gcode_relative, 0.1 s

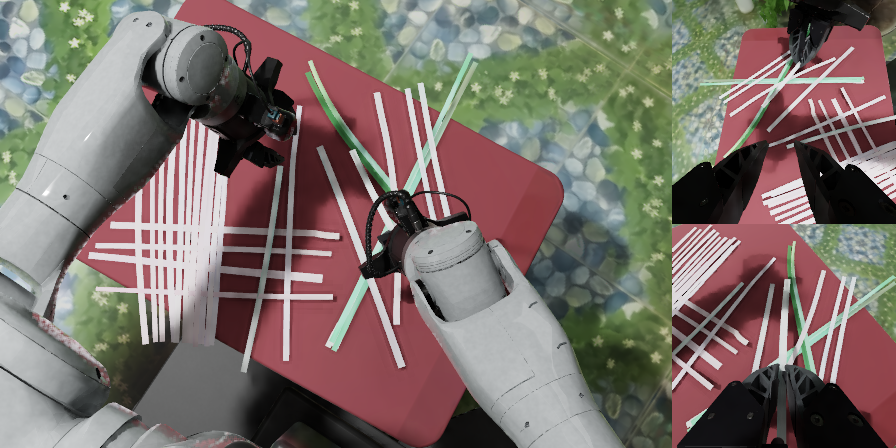R 337 80 69, 18 37 -91, 88 -48 -2, 8. L 340 262 149, 15 -38 -91, -98 -16 -9, 30. Camera 127 36 1172, 16 11 -98, 56 -83 0

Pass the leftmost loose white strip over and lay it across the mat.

T1 G91 G1 X-7.4 Y6.7 Z2.0 A0.0 B-0.1 C4.1 S0.7
T2 G91 G1 X-1.3 Y-10.7 Z-8.0 A2.3 B1.1 C-4.2 S29.7
